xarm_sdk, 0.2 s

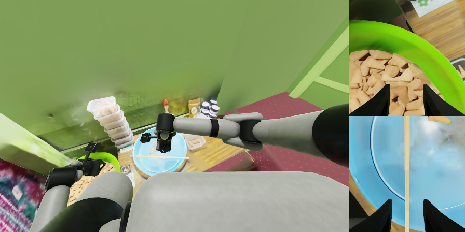R 351 122 469, 1 13 -99, 100 -4 0, 31. L 294 455 413, 49 -5 -87, -10 -99 0, 32. Base. Camera 64 59 1004, 71 1 -71, 0 -100 -1
right.set_servo_cartesian([350.9, 121.6, 469.2, 179.8, -7.4, 87.7])
right.set_gripper_position(289)
left.set_servo_cartesian([294.4, 454.8, 413.0, -179.9, -29.6, -5.8])
left.set_gripper_position(306)
base.move(0.0, 0.0, 0.0)

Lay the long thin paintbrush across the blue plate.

finish()
